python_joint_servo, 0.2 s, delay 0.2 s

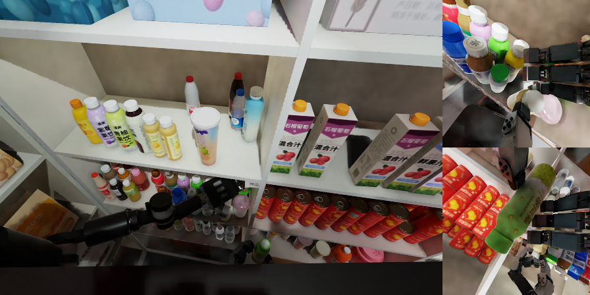R joints 68 -89 -101 -77 -120 -22 4, 252 -166 76, 86 -50 -10, -51 -86 -6, 27, tips -112 -60 135, -119 -122 124, -81 -124 122, -49 -131 117. L joints -92 -80 142 -82 -108 -15 125, 440 -17 161, 18 28 -94, 94 -32 8, 14, tips -111 69 128, -112 116 129, -63 101 115, -40 118 108. Torso joints 356. Base. Camera 40 0 951, 68 -1 -74, -1 -100 0
right.servo_j([1.185, -1.558, -1.756, -1.342, -2.100, -0.383, 0.063])
right.gripper.move(0.027)
right.move_thumb(-0.112, -0.060, 0.135)
right.move_index(-0.119, -0.122, 0.124)
right.move_middle(-0.081, -0.124, 0.122)
right.move_ring(-0.049, -0.131, 0.117)
left.servo_j([-1.614, -1.402, 2.479, -1.429, -1.879, -0.270, 2.178])
left.gripper.move(0.014)
left.move_thumb(-0.111, 0.069, 0.128)
left.move_index(-0.112, 0.116, 0.129)
left.move_middle(-0.063, 0.101, 0.115)
left.move_ring(-0.040, 0.118, 0.108)
torso.move(0.356)
base.move(0.000, 0.000, 0.000)

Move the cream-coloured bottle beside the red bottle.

right.gripper.move(0.025)
right.move_thumb(-0.112, -0.059, 0.135)
right.move_index(-0.119, -0.122, 0.125)
right.move_middle(-0.081, -0.124, 0.123)
right.move_ring(-0.048, -0.130, 0.117)
left.servo_j([-1.607, -1.406, 2.474, -1.431, -1.863, -0.266, 2.181])
left.gripper.move(0.000)
left.move_thumb(-0.109, 0.070, 0.128)
left.move_index(-0.112, 0.116, 0.126)
left.move_middle(-0.052, 0.083, 0.093)
left.move_ring(-0.031, 0.102, 0.085)
base.move(0.000, 0.000, 0.001)
